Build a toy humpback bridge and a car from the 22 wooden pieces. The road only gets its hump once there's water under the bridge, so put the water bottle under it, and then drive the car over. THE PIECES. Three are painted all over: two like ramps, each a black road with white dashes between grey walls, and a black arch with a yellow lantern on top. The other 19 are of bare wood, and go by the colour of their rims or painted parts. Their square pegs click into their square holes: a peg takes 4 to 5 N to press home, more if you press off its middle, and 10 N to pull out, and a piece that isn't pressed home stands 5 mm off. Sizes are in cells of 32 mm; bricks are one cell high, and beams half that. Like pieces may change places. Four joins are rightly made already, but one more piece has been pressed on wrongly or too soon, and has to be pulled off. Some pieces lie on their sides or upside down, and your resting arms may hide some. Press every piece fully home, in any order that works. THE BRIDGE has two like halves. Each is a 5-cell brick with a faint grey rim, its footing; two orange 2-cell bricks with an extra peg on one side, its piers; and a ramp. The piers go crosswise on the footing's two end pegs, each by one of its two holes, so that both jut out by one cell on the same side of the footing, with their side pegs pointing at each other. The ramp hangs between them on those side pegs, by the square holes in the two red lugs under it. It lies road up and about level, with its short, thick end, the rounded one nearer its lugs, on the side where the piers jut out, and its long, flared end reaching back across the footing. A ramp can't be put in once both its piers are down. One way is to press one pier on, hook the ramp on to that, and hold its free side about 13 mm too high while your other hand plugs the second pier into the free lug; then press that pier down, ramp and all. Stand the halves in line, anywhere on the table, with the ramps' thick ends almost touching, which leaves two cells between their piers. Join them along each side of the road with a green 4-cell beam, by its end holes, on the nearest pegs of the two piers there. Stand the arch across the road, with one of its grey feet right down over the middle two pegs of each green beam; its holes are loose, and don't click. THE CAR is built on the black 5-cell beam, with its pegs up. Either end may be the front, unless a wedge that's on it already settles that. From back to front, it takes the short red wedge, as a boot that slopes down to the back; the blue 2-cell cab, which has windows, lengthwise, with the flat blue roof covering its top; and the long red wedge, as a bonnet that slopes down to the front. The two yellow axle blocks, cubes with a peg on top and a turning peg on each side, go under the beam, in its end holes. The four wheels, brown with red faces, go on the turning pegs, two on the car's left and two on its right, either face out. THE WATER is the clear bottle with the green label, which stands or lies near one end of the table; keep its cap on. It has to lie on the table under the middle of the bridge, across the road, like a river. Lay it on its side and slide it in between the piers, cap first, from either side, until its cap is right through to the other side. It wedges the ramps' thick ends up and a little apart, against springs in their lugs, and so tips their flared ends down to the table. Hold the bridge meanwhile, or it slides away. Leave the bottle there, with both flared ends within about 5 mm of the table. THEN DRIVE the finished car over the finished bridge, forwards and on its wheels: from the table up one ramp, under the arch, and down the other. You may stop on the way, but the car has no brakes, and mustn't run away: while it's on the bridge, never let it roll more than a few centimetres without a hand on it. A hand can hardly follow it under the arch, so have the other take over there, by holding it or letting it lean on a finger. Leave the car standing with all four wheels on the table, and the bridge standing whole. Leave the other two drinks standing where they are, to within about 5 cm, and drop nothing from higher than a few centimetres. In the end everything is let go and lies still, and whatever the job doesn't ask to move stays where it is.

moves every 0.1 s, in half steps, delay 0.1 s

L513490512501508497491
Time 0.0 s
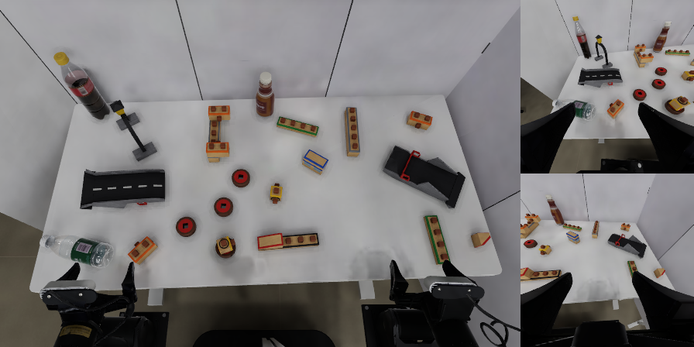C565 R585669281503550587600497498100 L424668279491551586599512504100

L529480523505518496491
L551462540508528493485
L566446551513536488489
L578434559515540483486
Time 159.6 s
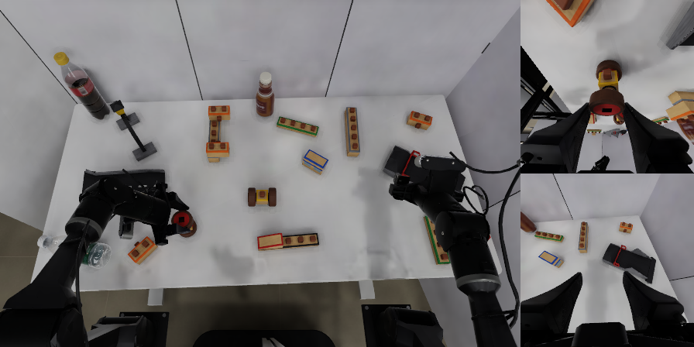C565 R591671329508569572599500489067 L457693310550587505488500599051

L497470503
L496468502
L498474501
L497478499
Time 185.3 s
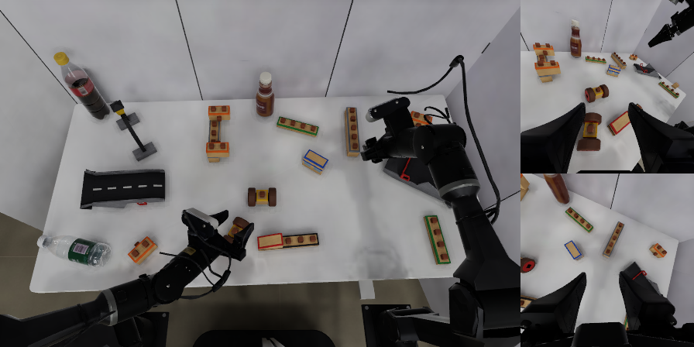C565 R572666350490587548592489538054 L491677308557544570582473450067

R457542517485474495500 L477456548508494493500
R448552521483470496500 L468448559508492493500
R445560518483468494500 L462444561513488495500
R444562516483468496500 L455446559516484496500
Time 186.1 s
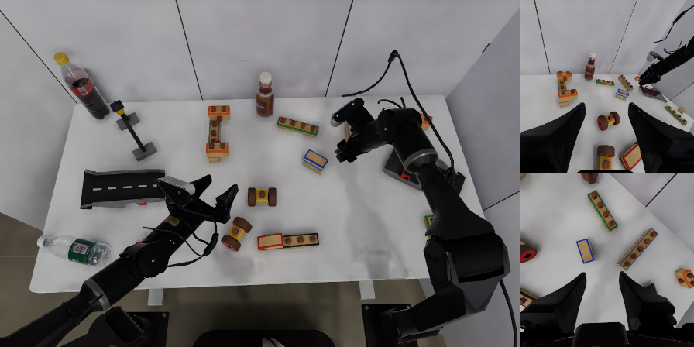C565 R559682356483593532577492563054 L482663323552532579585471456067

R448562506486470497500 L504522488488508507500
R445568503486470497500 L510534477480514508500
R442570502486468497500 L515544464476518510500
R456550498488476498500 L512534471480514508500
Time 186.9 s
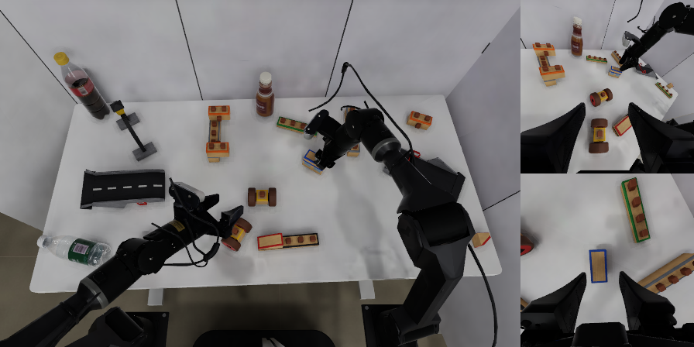C565 R546698358480597517559498581054 L485673314560553561580468449067

R490508491496494500500 L438468555513476505500
R493502492 L455472544512482502500
R493504492 L450474542509482505500
R493504492 L439476542509480507500
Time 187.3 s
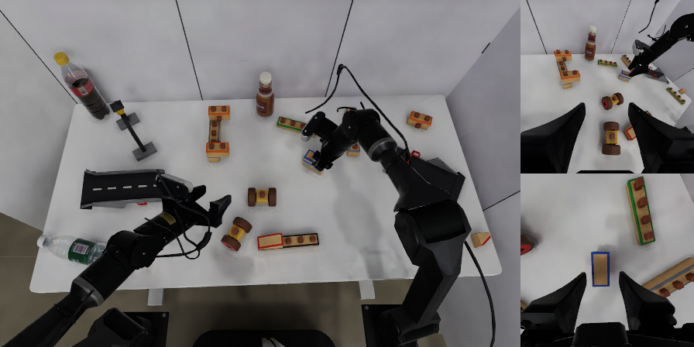C565 R545700358480597516557498582054 L477670320552552567585472456067

R493504492 L428472547508476510500
R494504491 L418480538503474514500
R494504491 L411490530498474516500
R494504491 L407496525494474517500
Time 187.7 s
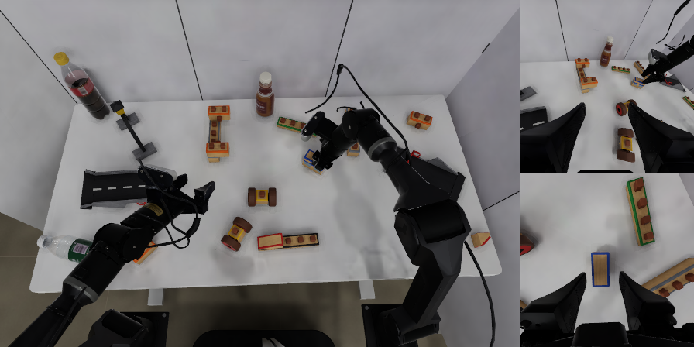C565 R545699358480597516557498582054 L466666326540554574591478466067

R494504491 L405502517493474516500
R494504491 L406502512493474516500
R494504491 L404504509493474516500
R495504493 L405504504493474516500
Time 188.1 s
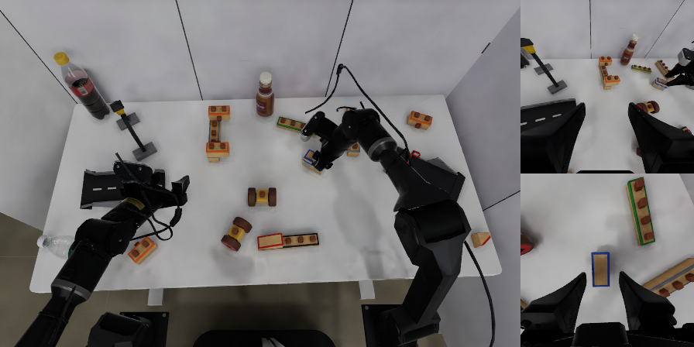C565 R545699358480597516557499582054 L451667329524560576597485480067

R496504495 L405506500494474517500
R497502497 L410506498495476515500
L439502499497482510500
L447500498497484510500
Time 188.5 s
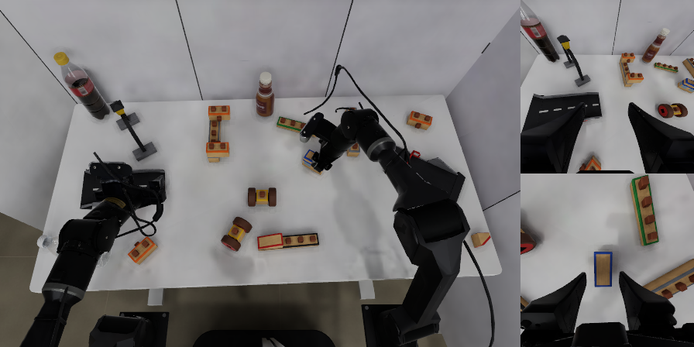C565 R545700357480597514556499583054 L436668328509565575600493495067

L453500495497486510500
L448500495499486509500
L455500497499488507500
L467498498500490504500
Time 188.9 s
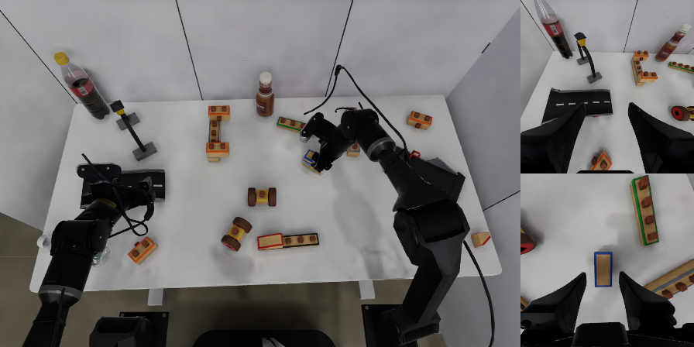C565 R545700357480597514556500583054 L429669327500567574600498502067

L473500498500494504500
L475498497500494504500
L476496499500494506500
L478498498500494504500
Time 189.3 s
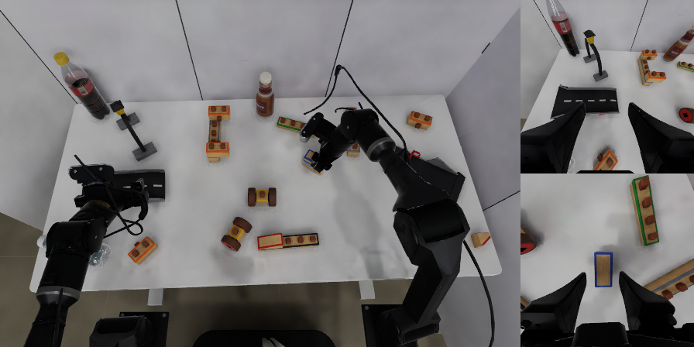C565 R545700357480597514556500583054 L425669326496569573600499506067

L478496498500494504500
L478496498502494504500
L483496500502496504500
L488496503
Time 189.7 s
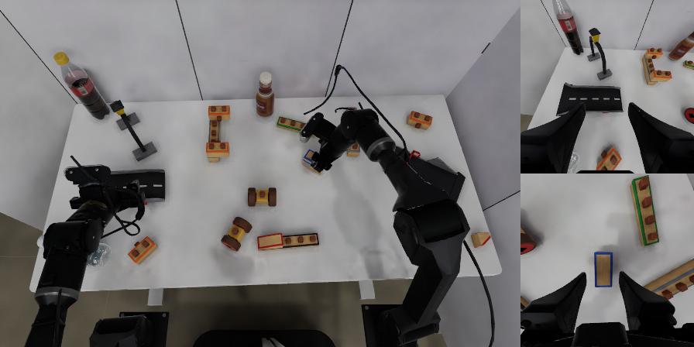C565 R545700357480597514556500583054 L423670325493569572600501509067

L493496503
L493496505
L493496505
L495496504
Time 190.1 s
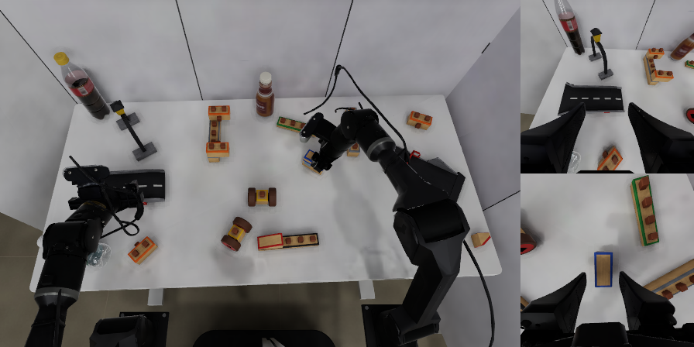C565 R545700357480597514556500583054 L422670325492570571600501509067

L495496504
L495496504
L493496505
L493496505
L495498504
L497498503
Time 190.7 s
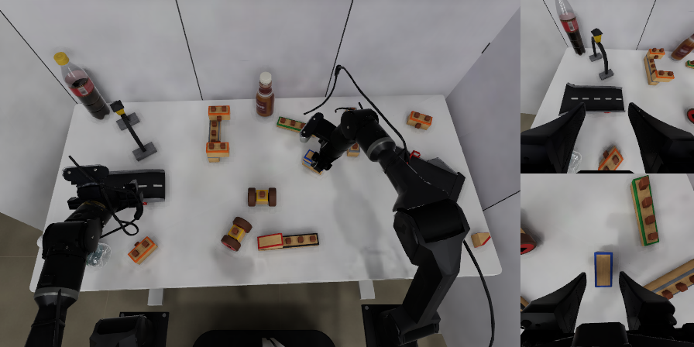C565 R545700357480597514556500583054 L422669325492569571600502509067

L497498503
L497498503
L497498503
L497498503
L497498503
L498498505
L500498504
L500498504
L500498504
R496516506502502504500 L500498504
R491530510 L500498504
R492534512502502506500 L500498504
R493532509 L500498504
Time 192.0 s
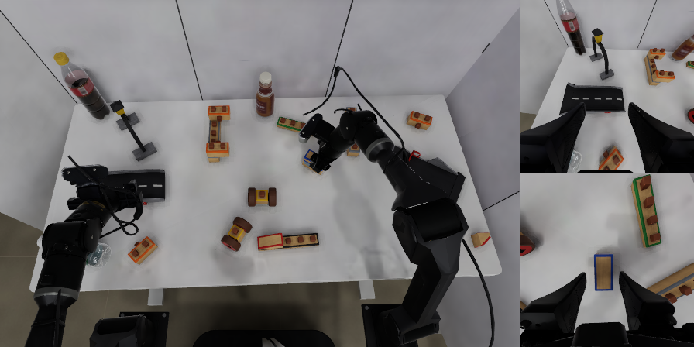C565 R544702358479597514556500583054 L422669325492569571599502510067

R497528508 L500498504
R499524507 L500498504
R500518506 L500498504
R500516504
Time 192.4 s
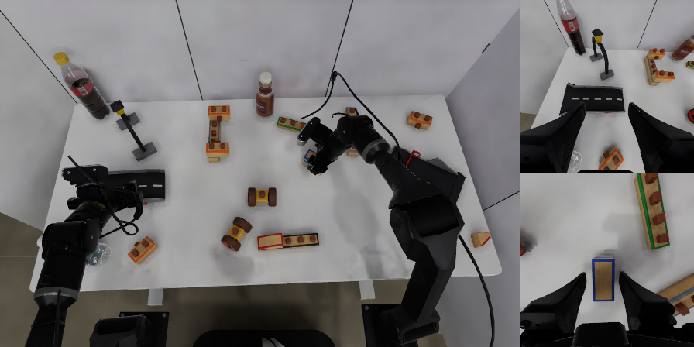C565 R543707359477596514556501583054 L422669325492569572599502510067

R500516504
R498518505
R498520505
R498516505
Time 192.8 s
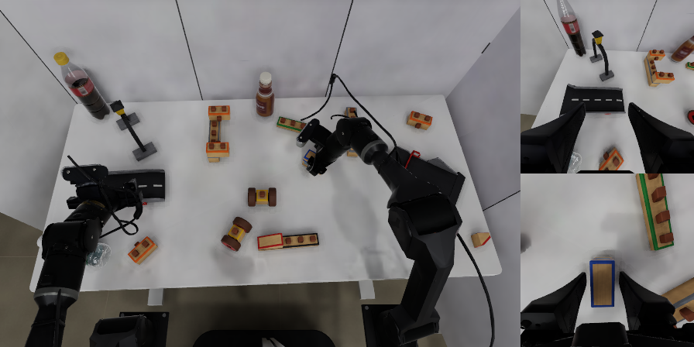C565 R543709359477596514557501582054 L422669325492569572599502510067

R499510503
R499506503
R499504503
hold
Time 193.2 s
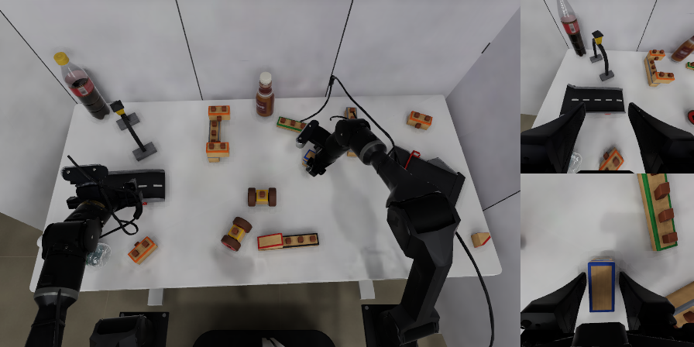C565 R543710359477596514557501582054 L421669325492569572599502510067

hold
R499502503502500499466
R501502502502500499466
R500502500502500499480
R500502500502502499489
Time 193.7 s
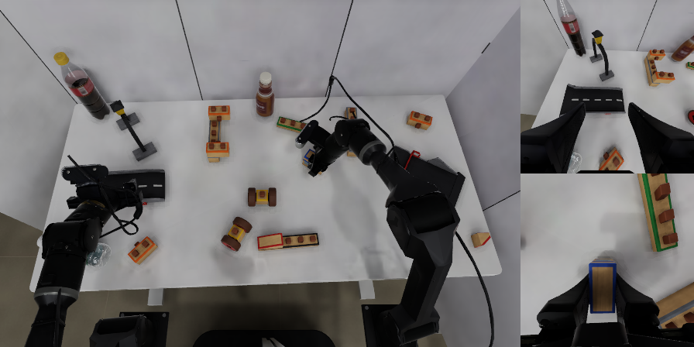C565 R542711359477596515557501582031 L421669325492569572599502510067

R501502502502502499489
R501502502502502499489
hold
hold
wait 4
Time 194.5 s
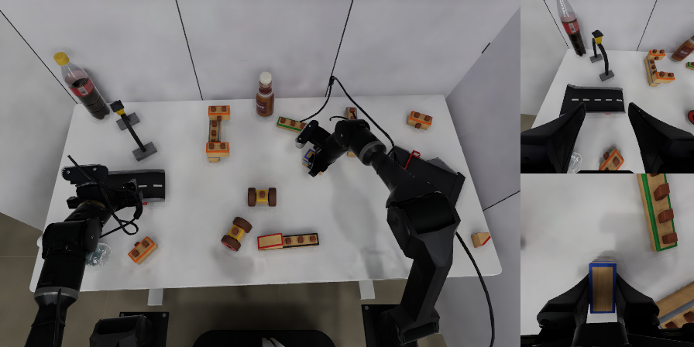C565 R542710359477596515557500582031 L421669325492569572599502510067

R501476497499498498490
R500452494
R493442468499488498490
R490434444499480498490
